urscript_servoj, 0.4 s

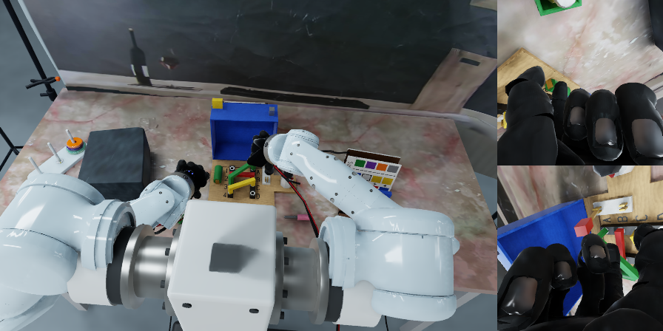R joints -58 -58 38 -102 -84 -21 39, 457 -60 120, 3 -16 -99, -82 -57 7, 22, tips -28 -126 201, -4 -157 188, -7 -127 124, 12 -123 117, 18 -112 91. L joints 94 -54 -53 -116 90 19 -35, 391 131 79, 14 -22 -96, 99 6 13, 22, tips -6 131 209, 9 151 197, 4 121 123, 13 120 110, 28 119 94. Camera -191 -32 915, 64 2 -77, 7 -100 3
servoj([-1.0198, -1.0057, 0.6688, -1.7849, -1.4665, -0.3744, 0.6766]) # right
rq_move(198) # right
set_thumb([-0.028, -0.126, 0.201]) # right
set_index([-0.004, -0.157, 0.188]) # right
set_middle([-0.007, -0.127, 0.124]) # right
set_ring([0.012, -0.123, 0.117]) # right
set_little([0.018, -0.112, 0.091]) # right
servoj([1.6329, -0.9356, -0.9309, -2.0196, 1.5626, 0.3336, -0.6174]) # left
rq_move(192) # left
set_thumb([-0.006, 0.131, 0.209]) # left
set_index([0.009, 0.151, 0.197]) # left
set_middle([0.004, 0.121, 0.123]) # left
set_ring([0.013, 0.120, 0.110]) # left
set_little([0.028, 0.119, 0.094]) # left

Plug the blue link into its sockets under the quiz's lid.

servoj([-1.1737, -0.7695, 0.7689, -2.0436, -1.5210, -0.2203, 0.9049]) # right
rq_move(188) # right
set_thumb([-0.027, -0.126, 0.201]) # right
set_index([-0.004, -0.156, 0.187]) # right
rq_move(184) # left
set_thumb([-0.005, 0.131, 0.209]) # left
set_index([0.009, 0.150, 0.197]) # left
